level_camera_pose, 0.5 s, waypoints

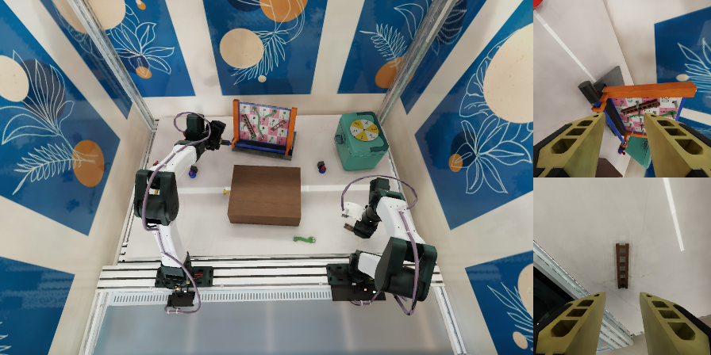R 348 918 309, 1 100 -1, 49 0 87, 40. L -194 814 680, 35 57 75, 33 -82 47, 47. Camera 973, -1 87 50, 100 1 0
R587730327501600499549500587040 L452704420535557575533418547047

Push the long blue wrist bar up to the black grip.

R587729327501600499548500587040 L449714418541565564517426565048
